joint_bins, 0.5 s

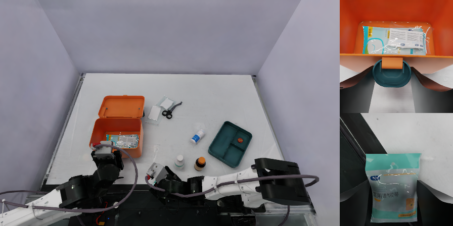R joints 86 87 36 1 19 23, 69 25 19, 38 58 -72, 83 -56 -2, 63. L joints -62 21 15 -31 -57 -34, 186 232 106, 94 0 -33, 1 -100 2, 49. Camera -96 9 839, 56 -2 -83, -2 -100 2

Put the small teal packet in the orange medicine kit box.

115 89 170 64 112 103 143 127 129 128 128 127 127 15
